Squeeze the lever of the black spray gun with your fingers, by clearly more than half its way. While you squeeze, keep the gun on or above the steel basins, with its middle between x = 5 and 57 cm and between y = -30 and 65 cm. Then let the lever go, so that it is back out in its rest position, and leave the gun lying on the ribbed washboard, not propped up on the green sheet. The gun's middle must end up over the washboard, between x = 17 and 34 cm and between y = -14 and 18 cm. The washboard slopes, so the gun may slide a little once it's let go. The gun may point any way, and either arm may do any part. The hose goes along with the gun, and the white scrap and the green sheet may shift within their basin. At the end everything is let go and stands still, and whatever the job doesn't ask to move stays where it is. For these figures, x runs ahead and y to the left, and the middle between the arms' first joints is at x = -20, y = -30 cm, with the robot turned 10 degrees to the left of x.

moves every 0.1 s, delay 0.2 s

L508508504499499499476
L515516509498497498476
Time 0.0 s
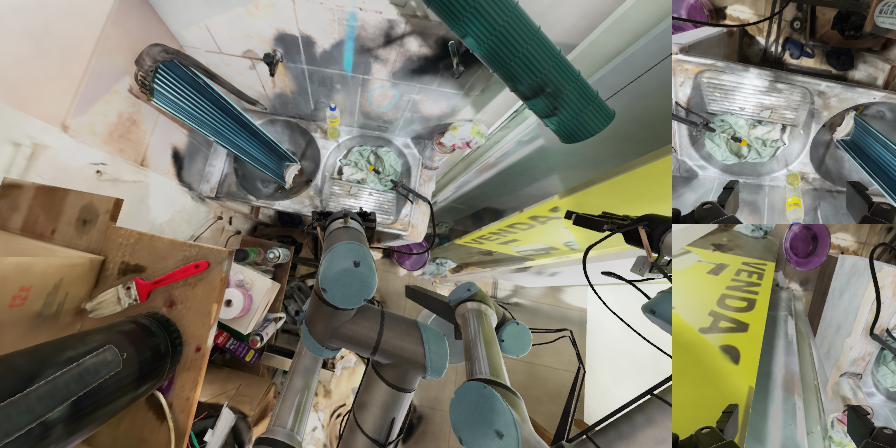C581 R663645282500589546400499503088 L506642283499588548400499501088

L531534518496493495476
L543549527494489492490
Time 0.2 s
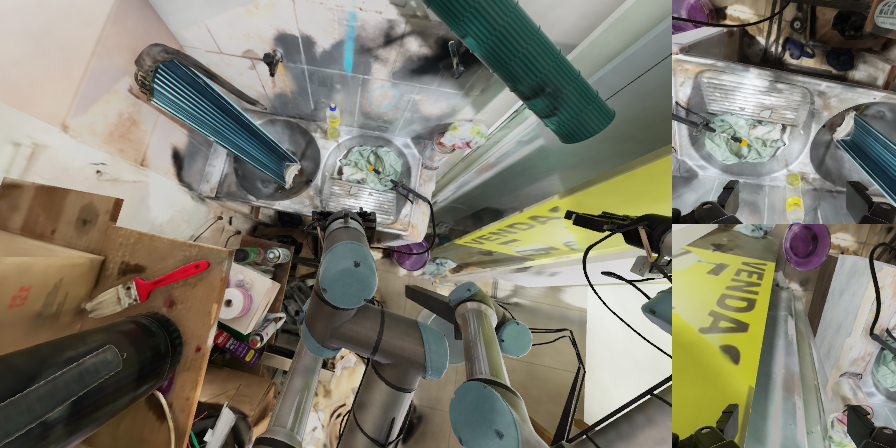C581 R663645282500589546400499503088 L507643283499588548400499500088

L555561533491484489488
L562570537489481486500
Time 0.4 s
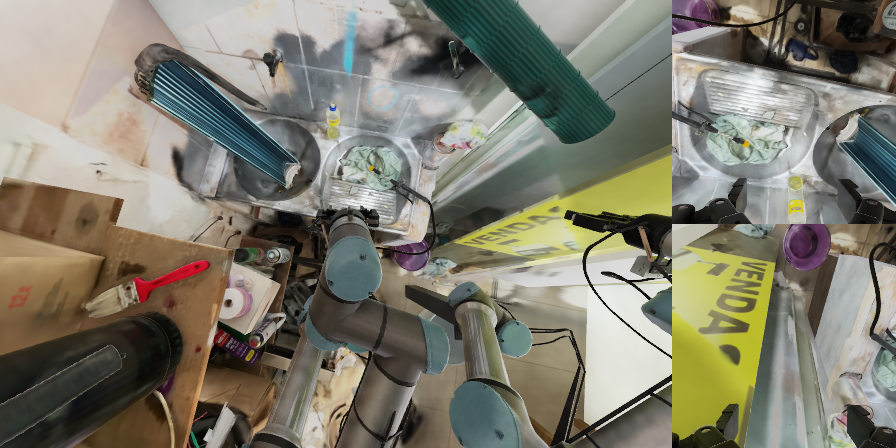C581 R663645282500589546400499503088 L509646285500588547400501498070

L566575538487478484500
L569577539486475482500
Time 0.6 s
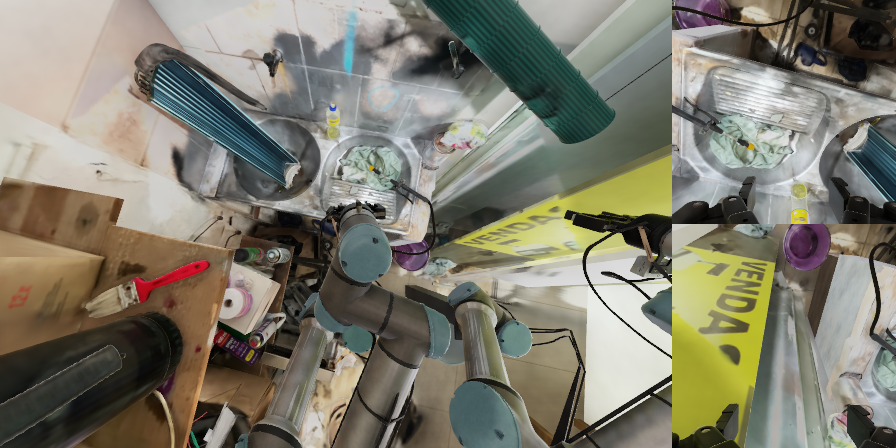C581 R663645282500589546400499503088 L517655290501590543401506490064

L569579539484473481500
L570580539484472480500
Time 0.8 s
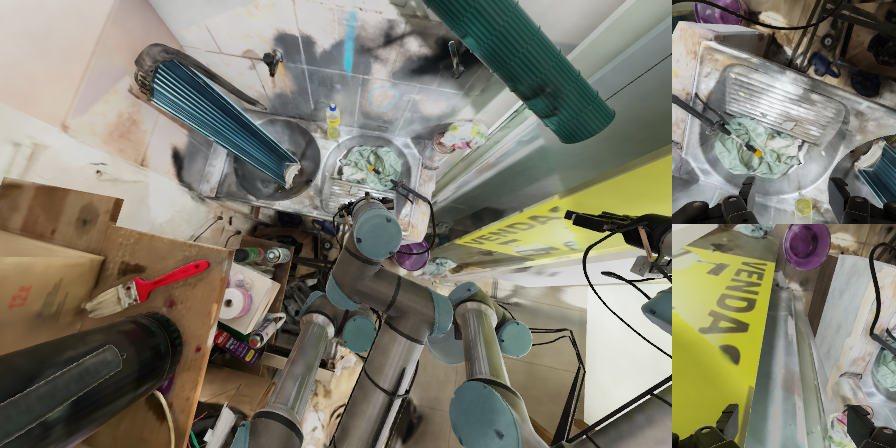C581 R663645282500589546400499503088 L523661294503592540402511483064

L569581538483471479500
L569581538483471479500
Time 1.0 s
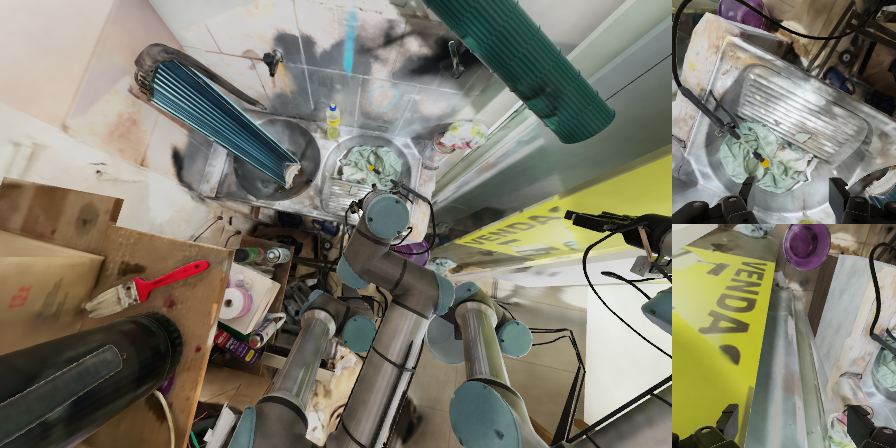C581 R663645282500589546400499503088 L531671299507594534406517471064

L568582538483471479500
L568583537483472480500
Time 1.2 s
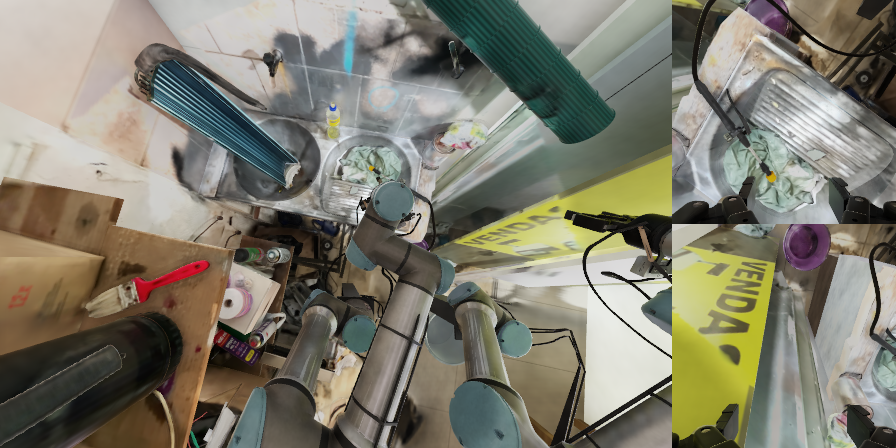C581 R663645282500589546400499503088 L540680304511595529412523459064

L567584537484473481500
L566585536485475482500
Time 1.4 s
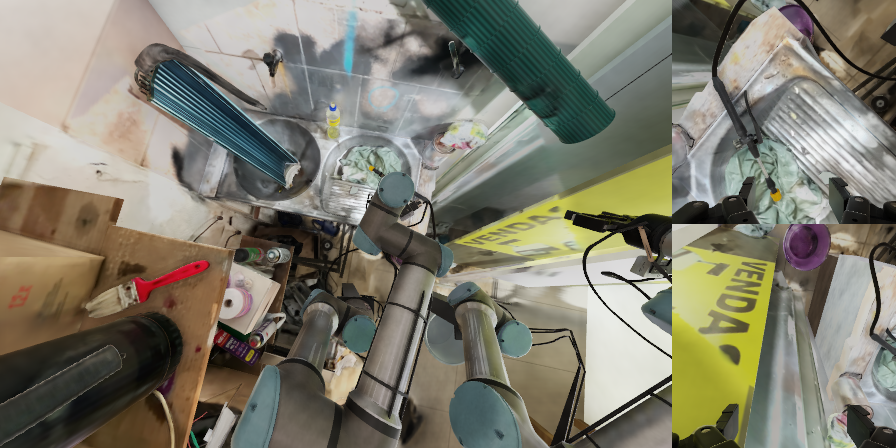C581 R663645282500589546400499503088 L550692310518596523422528444064

L562585534487478484500
L560585532489480485500
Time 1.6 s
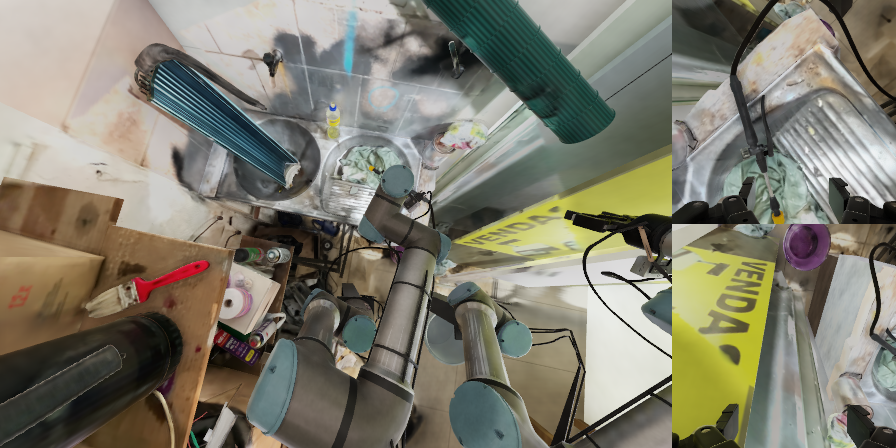C581 R663645282500589546400499503088 L558703314523595519431530434064

L549574525492485489500
L539564519494490493500
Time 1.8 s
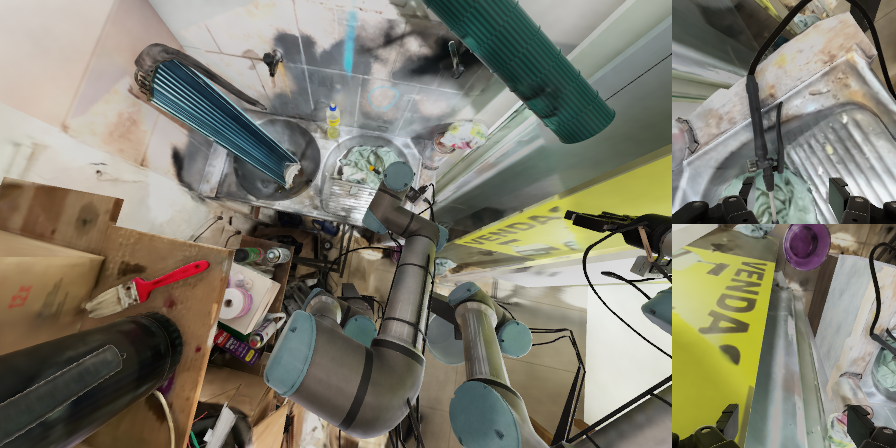C581 R663645282500589546400499503088 L563710317527595517438531428064

L525544512496494496500
L515528508498497498500
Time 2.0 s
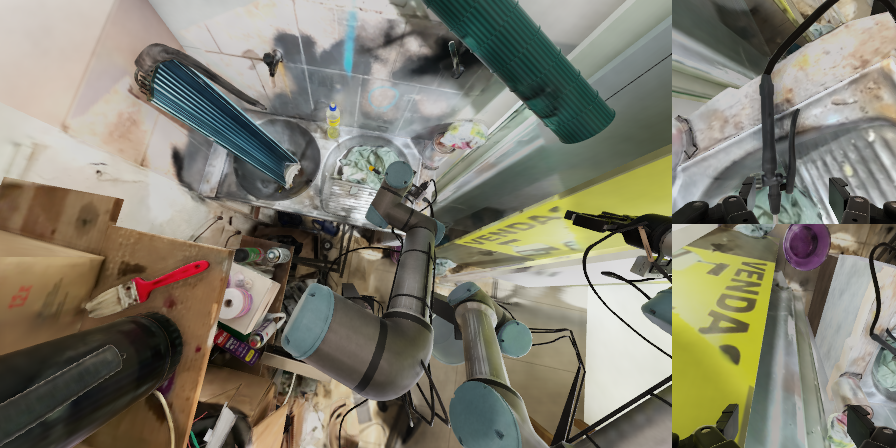C581 R663645282500589546400499503088 L571722322531594515446531422064

L508515504
L504507502
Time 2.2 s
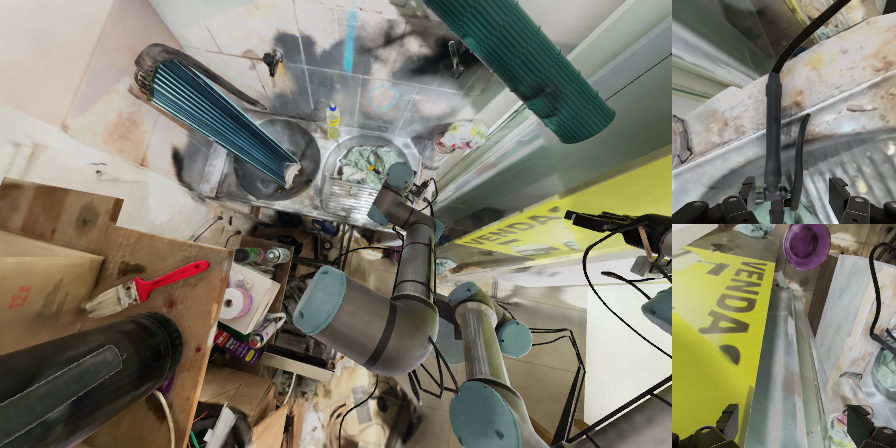C581 R663645282500589546400499503088 L573726323532594515448530420064

L503503501
L502501501
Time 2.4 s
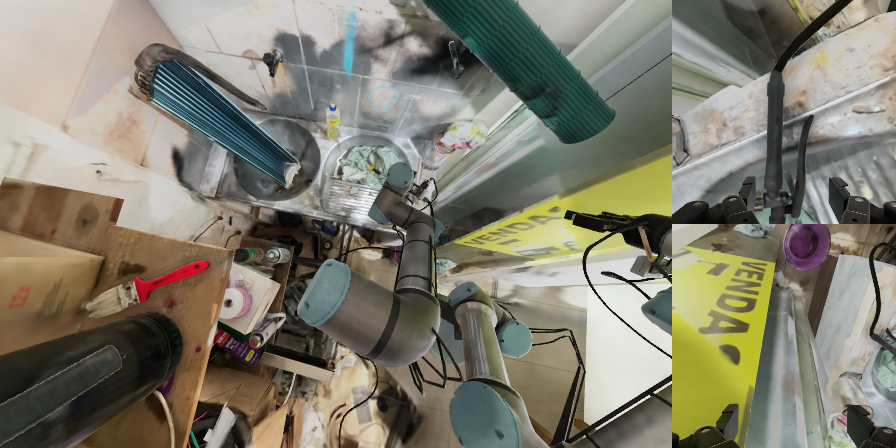C581 R663645282500589546400499503088 L574729323532593514448530420064

hold
hold
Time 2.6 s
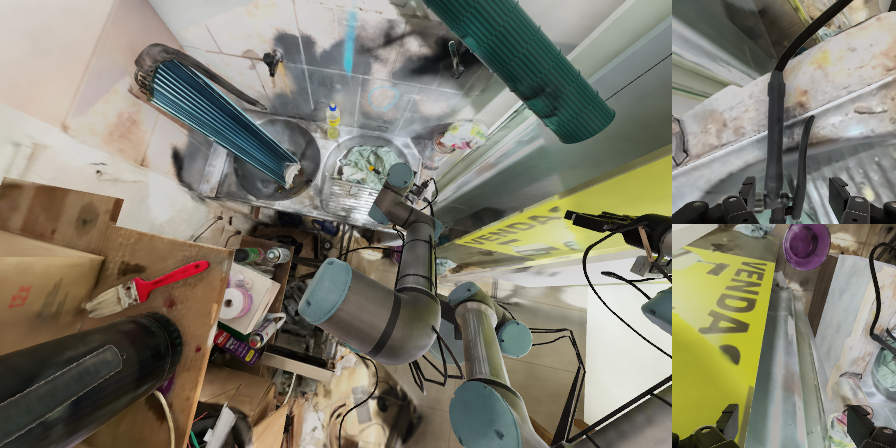C581 R663645282500589546400499503088 L574729323533593514448530420064

hold
hold
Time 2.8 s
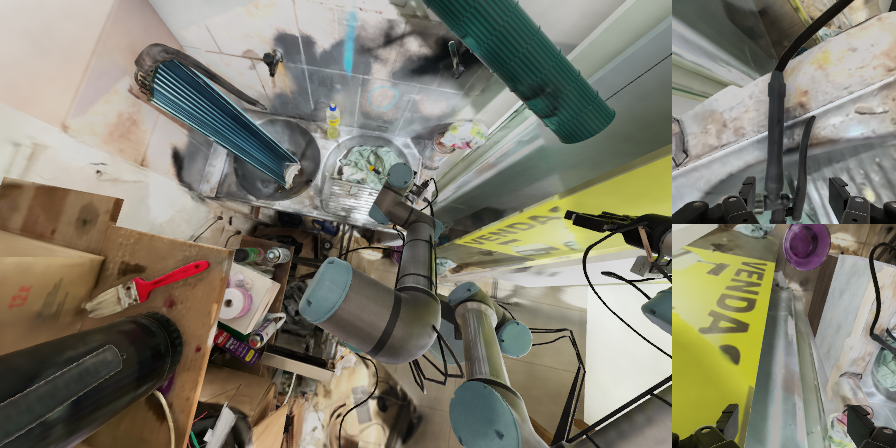C581 R663645282500589546400499503088 L575729324533593514449530420064

hold
L504509503
L509519506501500499500
L513529508
L516536510
L515536509
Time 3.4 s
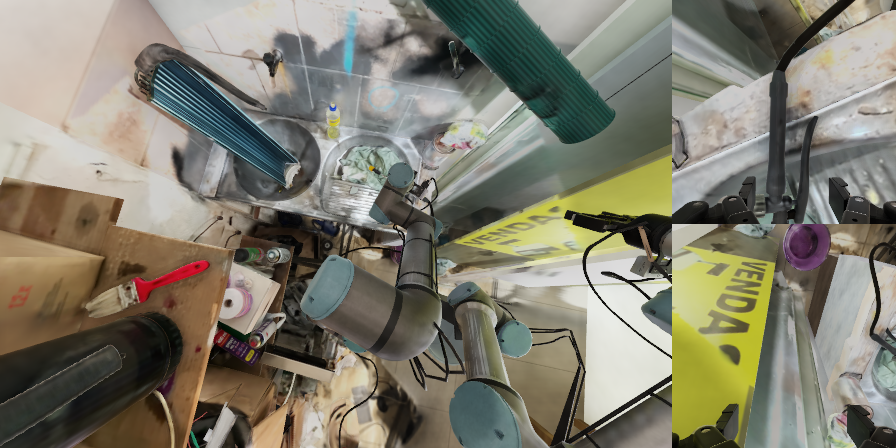C581 R663645282500589546400499503088 L576731325533593515449531420064

L514534507
L511528505
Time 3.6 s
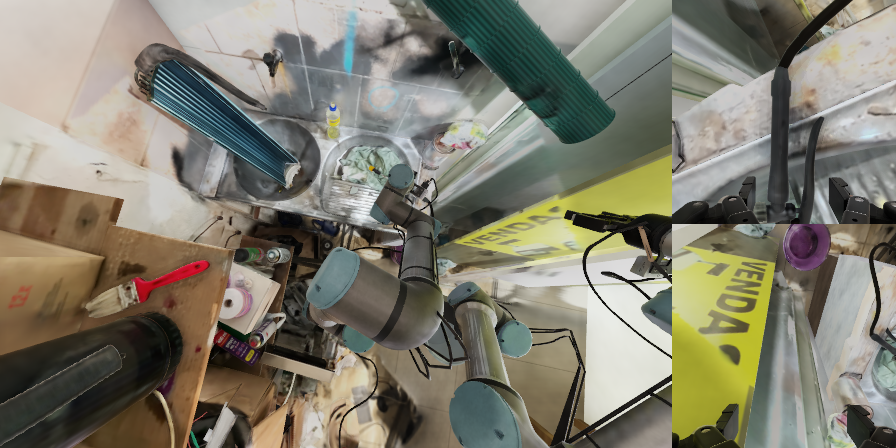C581 R663645282500589546400499503088 L578735325533593515449531420064

L508522504
L505515503
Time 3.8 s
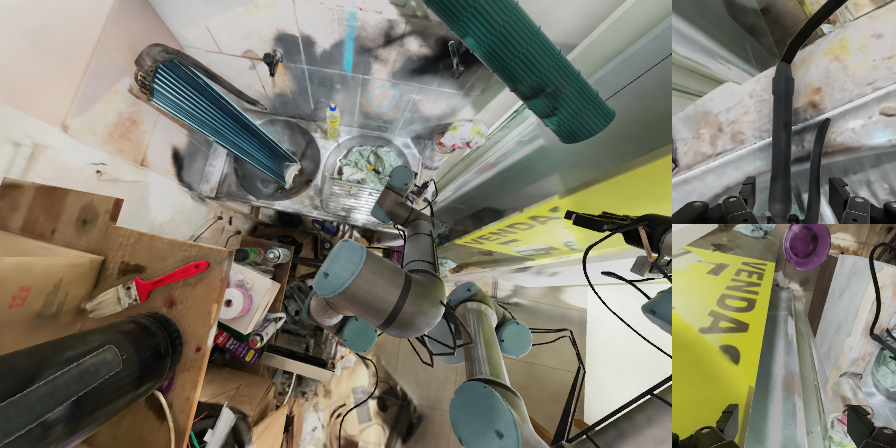C581 R663645282500589546400499503088 L580740327534593515449532420064

L503509502
L501505501
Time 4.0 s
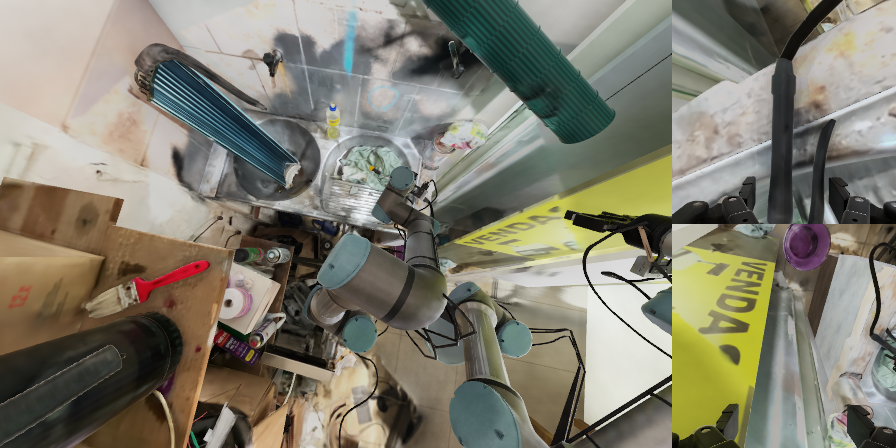C581 R663645282500589546400499503088 L581742327534593515449532420064

L500503501
hold
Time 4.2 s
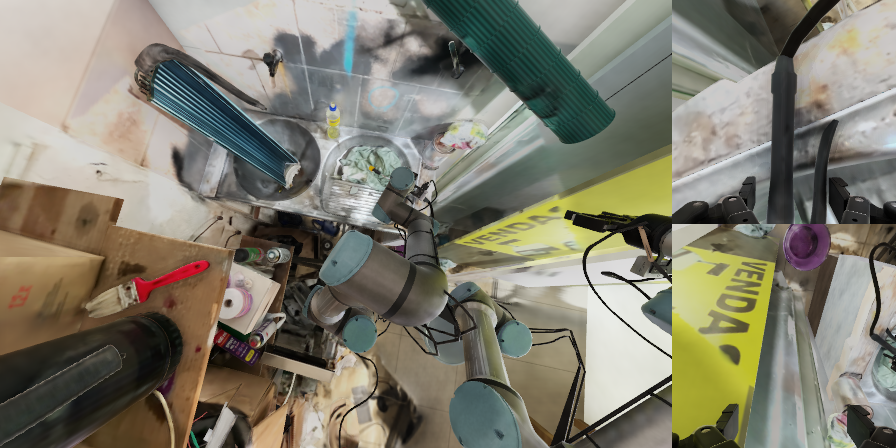C581 R663645282500589546400499503088 L581743327534593515449532420064

hold
hold
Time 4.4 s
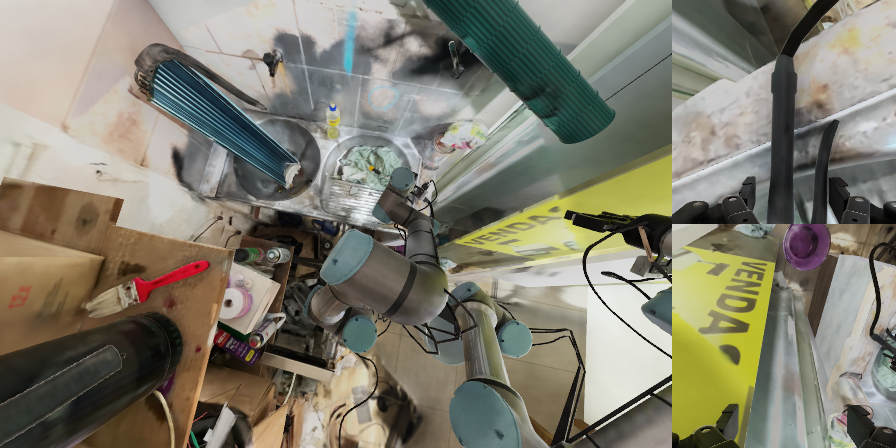C581 R663645282500589546400499503088 L581744327534593515449532420064

hold
L500499500500500500460
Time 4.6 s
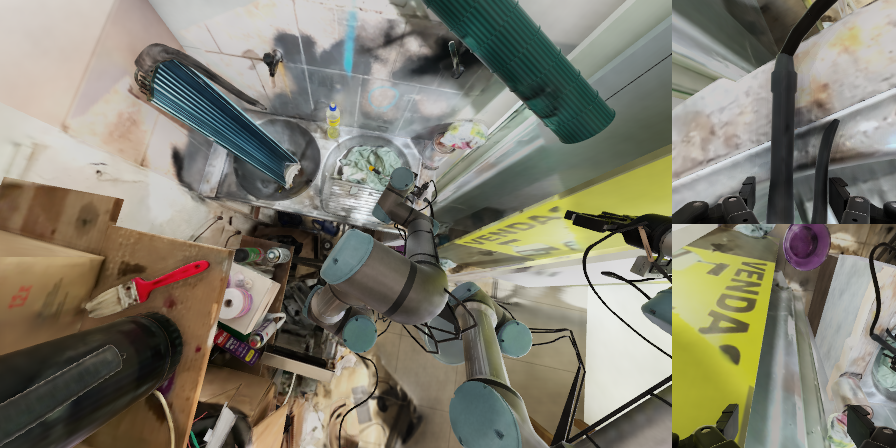C581 R663645282500589546400499503088 L581744327534593515449532420064

L500499499500500500460
L499499499500500500460
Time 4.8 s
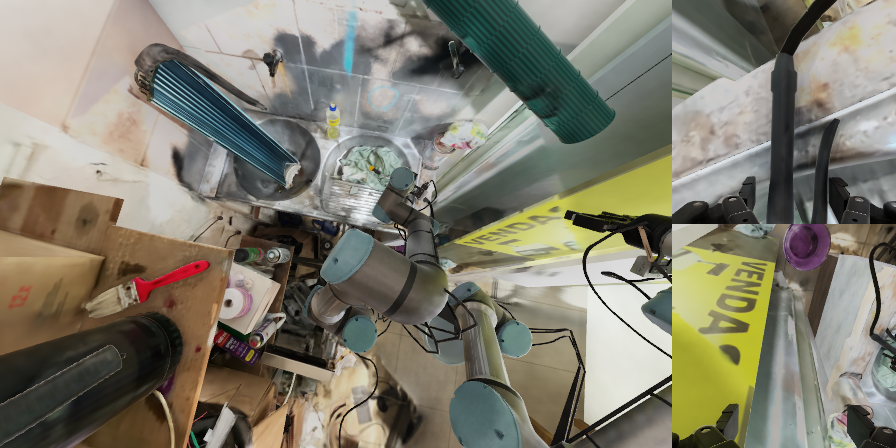C581 R663645282500589546400499503088 L581744327534593515449532420064

L499499499
L500499499500500500460
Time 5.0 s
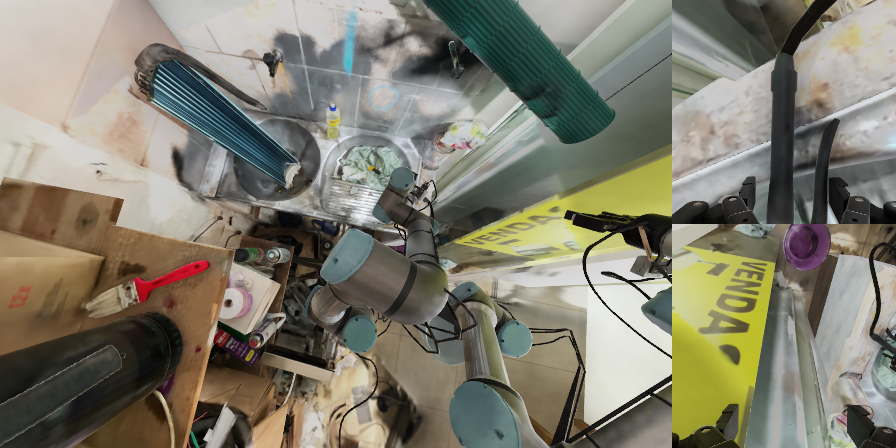C581 R663645282500589546400499503088 L581744327533593515449532420058

L500499499500501500463
L500499499500501500463
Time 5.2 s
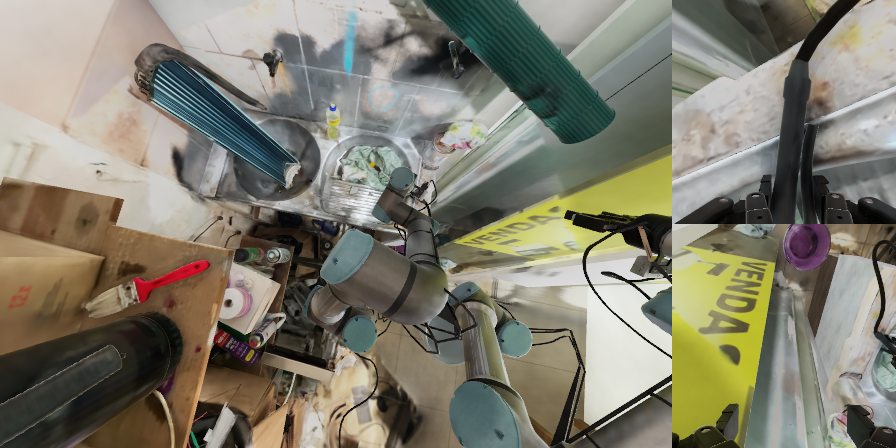C581 R663645282500589546400499503088 L581744327533593515449532420037

L500499499500501500463
hold
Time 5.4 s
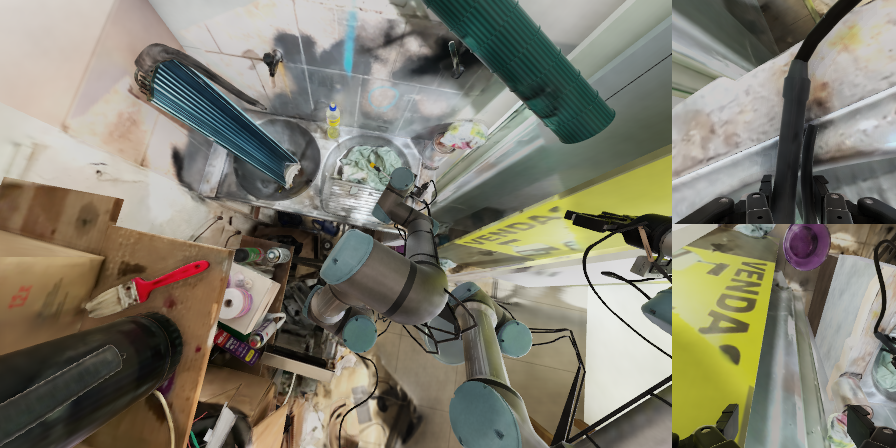C581 R663645282500589546400499503088 L581744327533593515449532420037

hold
hold
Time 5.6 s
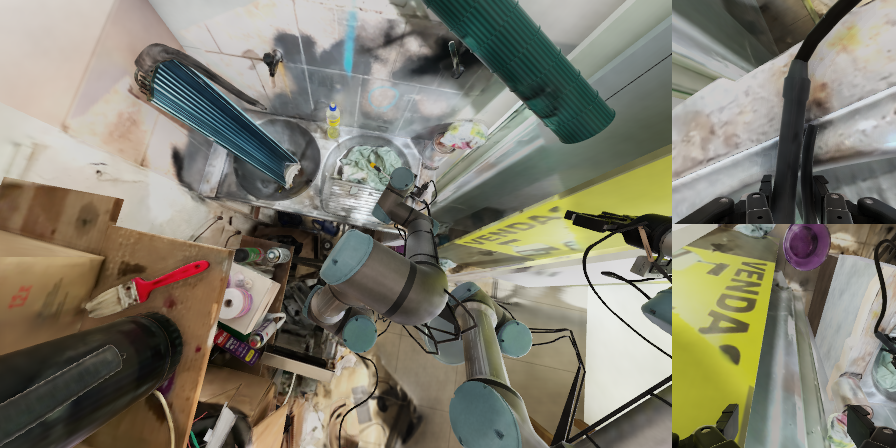C581 R663645282500589546400499503088 L581743327533593515448532420037

hold
hold
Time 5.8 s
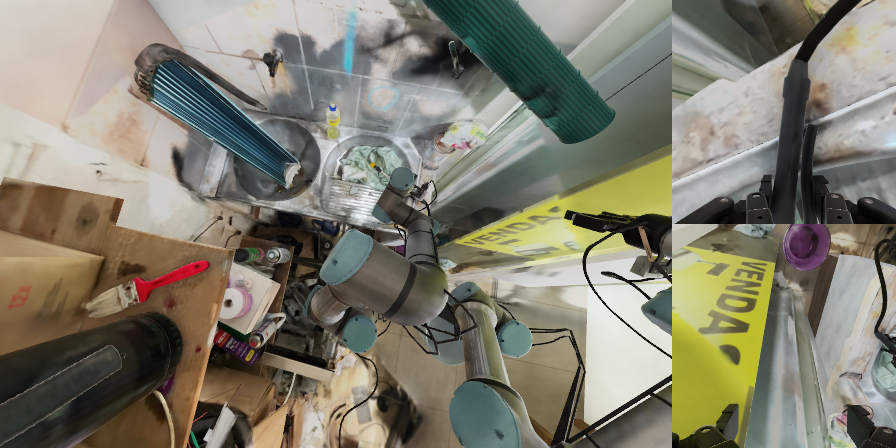C581 R663645282500589546400499503088 L581743327533593515448532421037

L498492500
L496484499
L482474494494496504490
L468466490488492509490
L454470485481487515490
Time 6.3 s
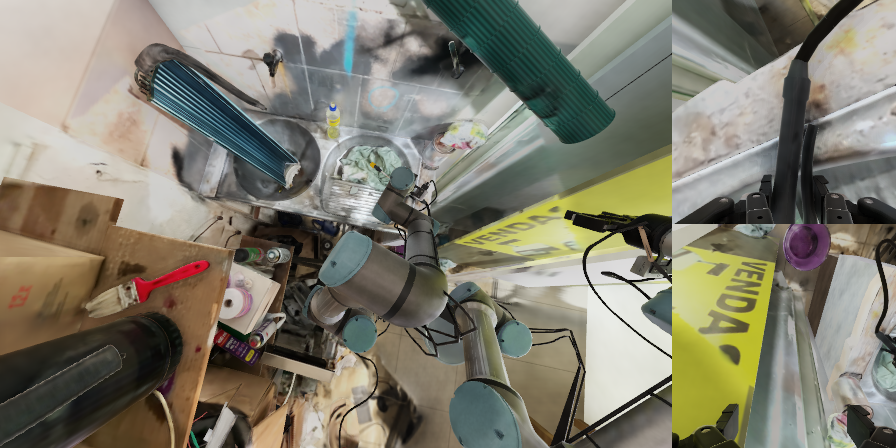C581 R663645282500589546400499503088 L580742327533593515448531421037

L445476481476483519490
L441486478472481522490
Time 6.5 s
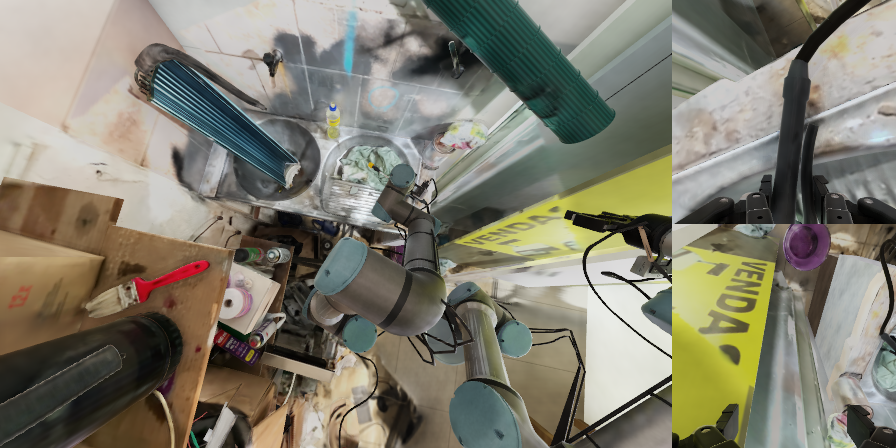C581 R663645282500589546400499503088 L576737325529595510450524417037

L440494477470480523490
L440501476469479524490
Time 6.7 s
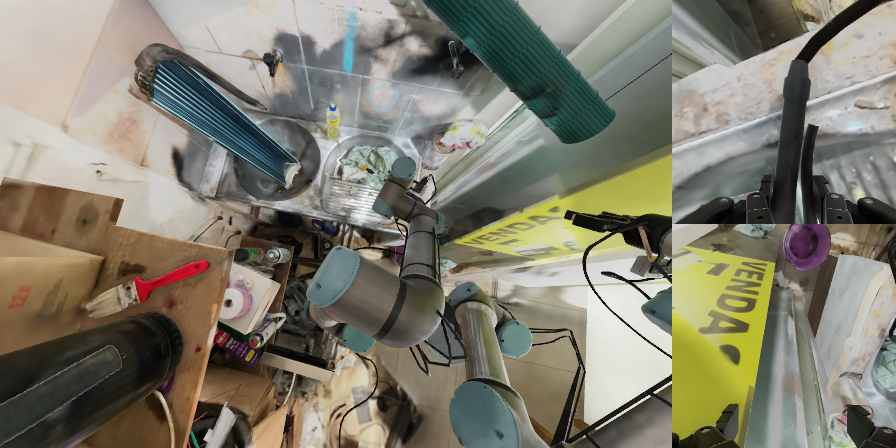C581 R663645282500589546400499503088 L569735323521598501455511412037

L441507475469479524490
L441516473469480524490
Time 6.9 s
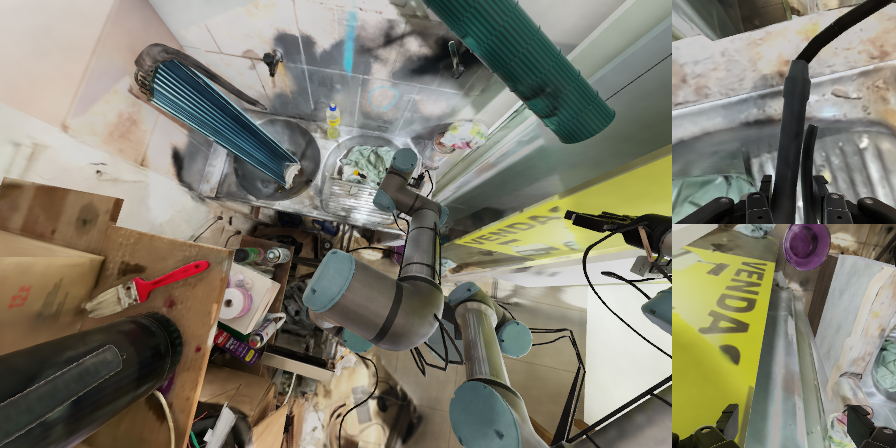C581 R663645282500589546400499503088 L564735321514599493460499408037

L442521472470480523490
L449526473475484519490
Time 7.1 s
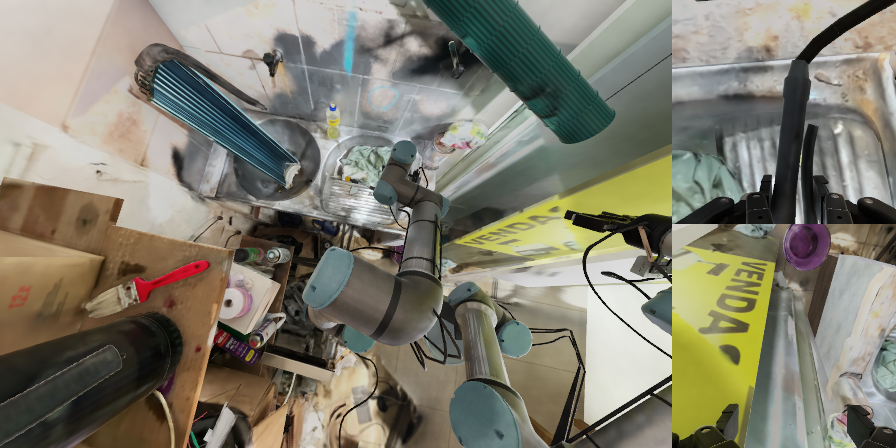C581 R663645282500589546400499503088 L555736317503597478472479406037

L456530475480487516490
L467529479487491511490
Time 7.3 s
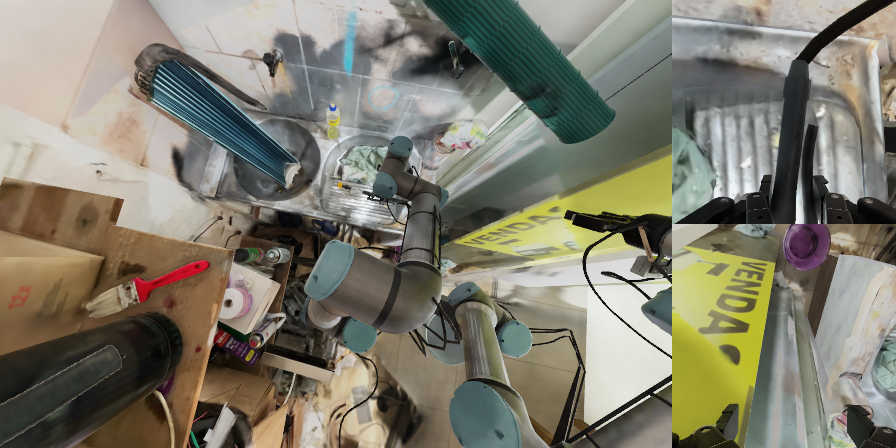C581 R663645282500589546400499503088 L548738313497594466482466408037

L475528483492495507490
L483525487496497504490
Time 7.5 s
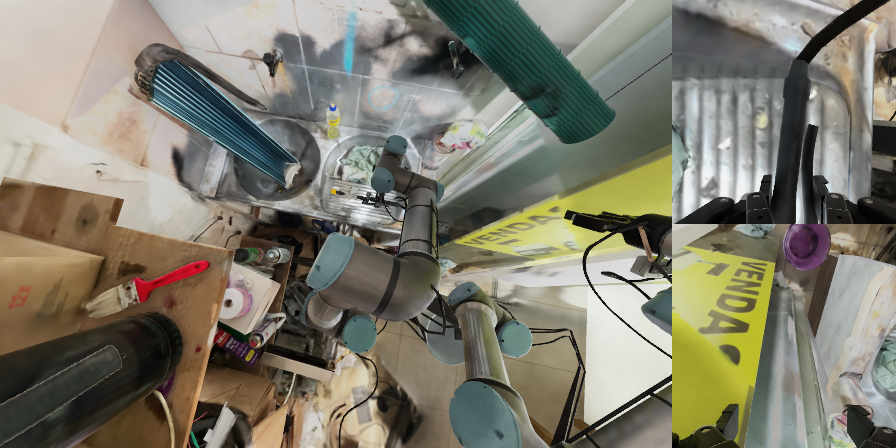C581 R663645282500589546400499503088 L544742310493591458488457410037

L489522489497499502490
L493516493
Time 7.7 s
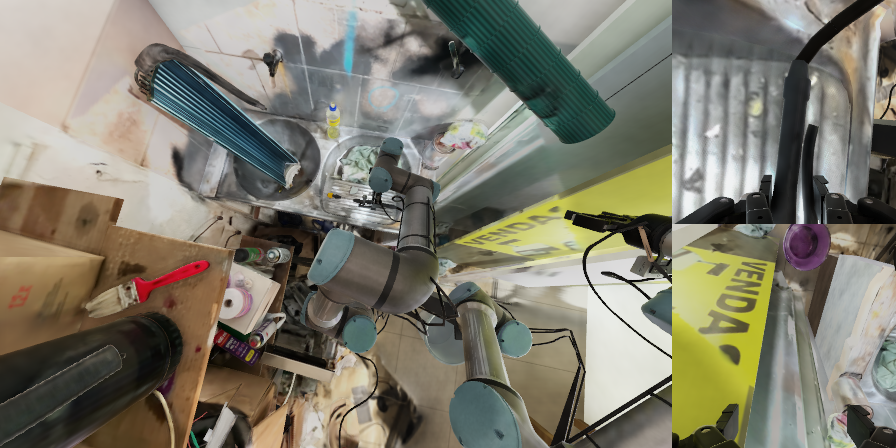C581 R663645282500589546400499503088 L541745308492589455491455411037

L496511496
L497507498
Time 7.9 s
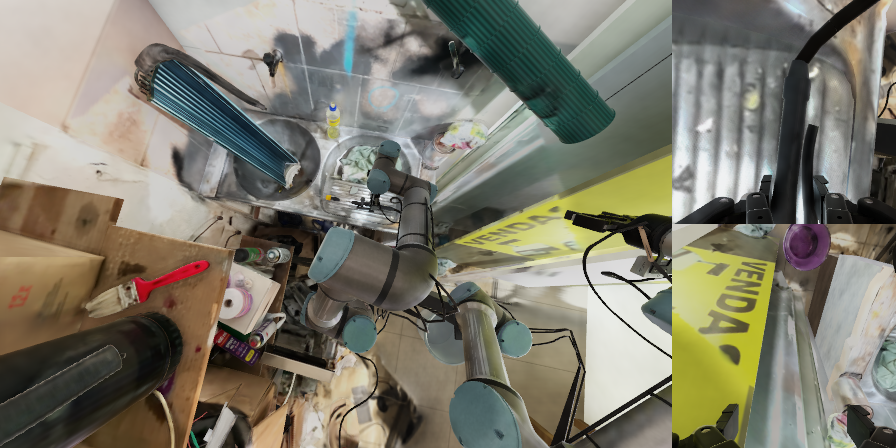C581 R663645282500589546400499503088 L540747307492589455492454412037

L498504499
L499502500
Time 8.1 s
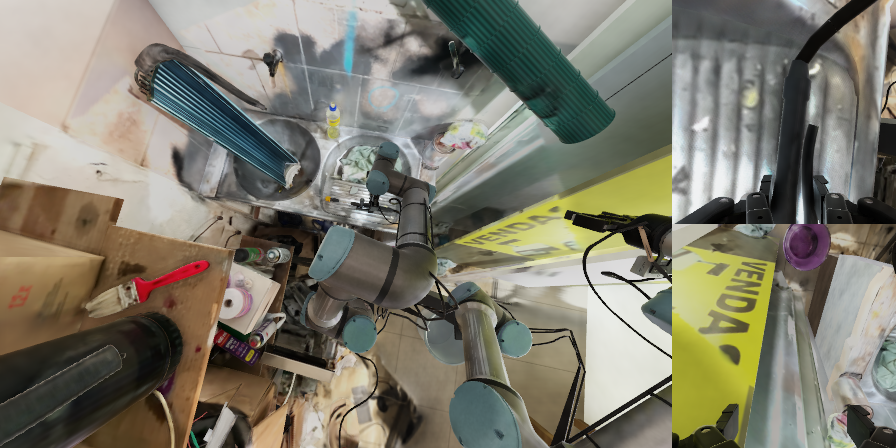C581 R663645282500589546400499503088 L540748307491588454492454412037

hold
hold
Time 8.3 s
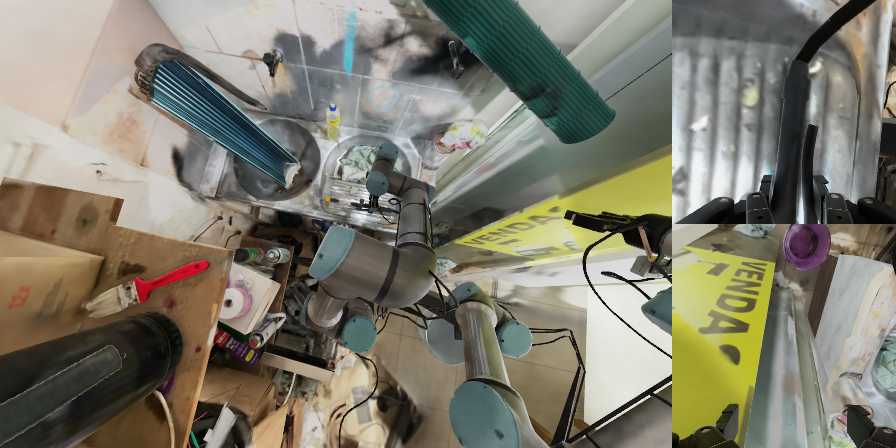C581 R663645282500589546400499503088 L539749306491588454492453412037

hold
hold
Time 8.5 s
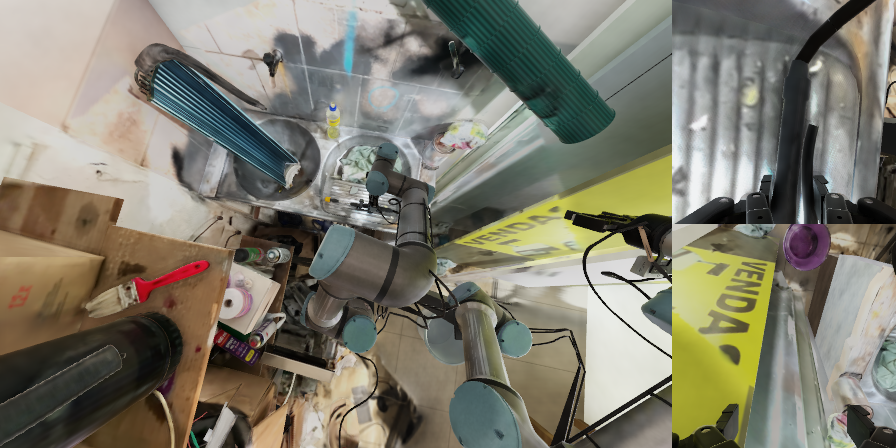C581 R663645282500589546400499503088 L539749306491588454492453412037

hold
L500500500
L500501500
hold
L500502499
L500503499
L500503498
L500503498
L500504498
L500504498
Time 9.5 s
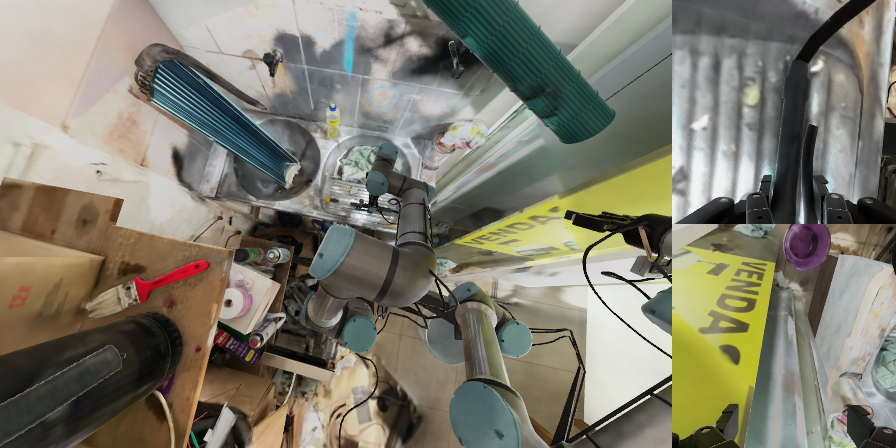C581 R663645282500589546400499503088 L539749306491588454492453412037

L500504498
L500504498
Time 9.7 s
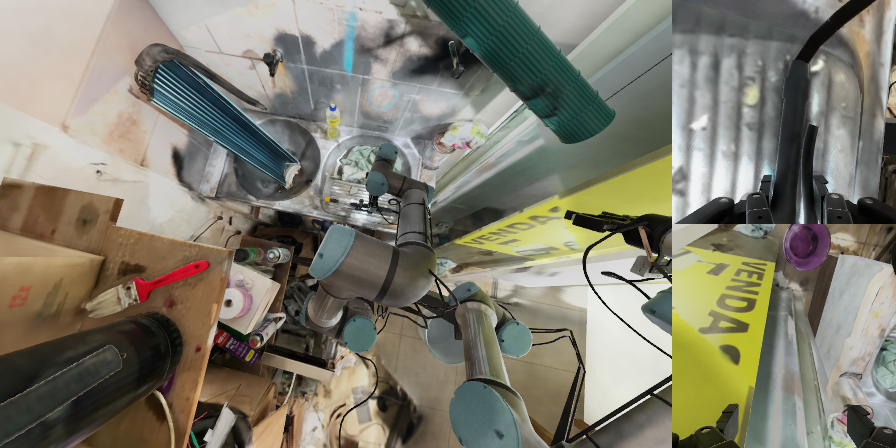C581 R663645282500589546400499503088 L539750306491588454492453412037

L500504498
L500504498
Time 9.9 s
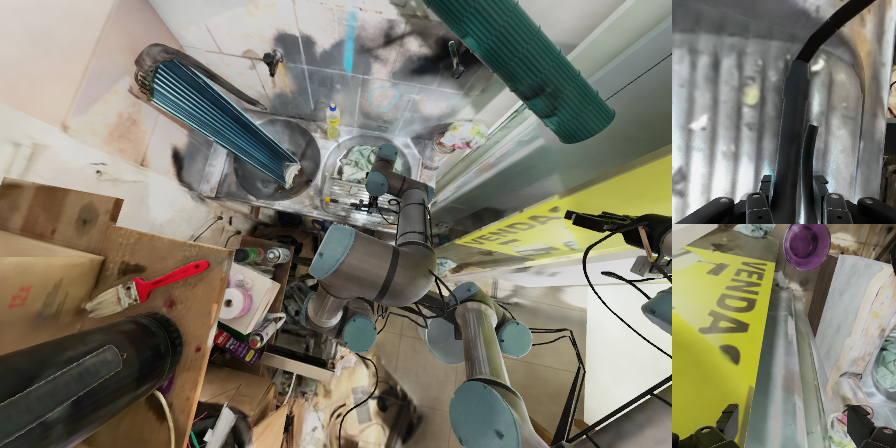C581 R663645282500589546400499503088 L539750306491588454492454412037

L500504498
L500500500
